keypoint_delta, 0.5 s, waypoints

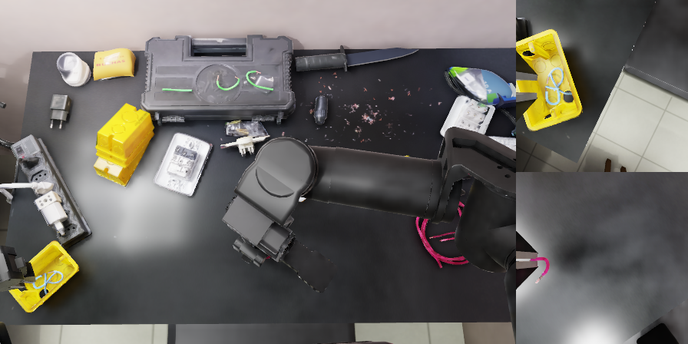R 5 811 100, 1 100 -1, -59 0 -81, 2. L -402 764 39, 0 100 0, -90 0 -43, 12. Camera 862, 0 96 28, 100 0 0

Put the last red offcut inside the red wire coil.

R550457507495501498500501506 L500500500496500498504500501
